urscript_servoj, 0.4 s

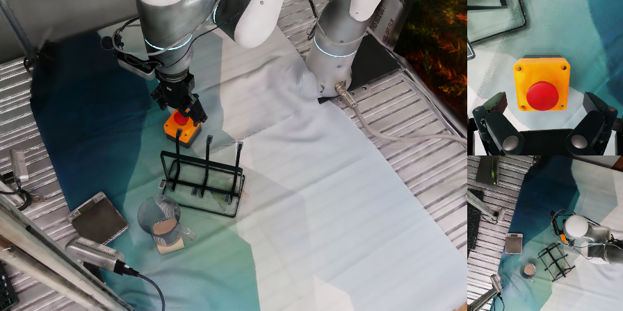R joints 8 -15 3 134 -2 60 -21, 463 -22 79, 1 0 -100, 54 -84 1, 92. Camera 642 560 998, -24 -40 -88, -88 47 3
servoj([0.1414, -0.2683, 0.0441, 2.3386, -0.0285, 1.0405, -0.3588])
rq_move(3)

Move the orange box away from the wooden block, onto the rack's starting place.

servoj([0.1484, -0.3515, 0.0364, 2.3489, -0.0339, 1.1215, -0.3543])
rq_move(12)
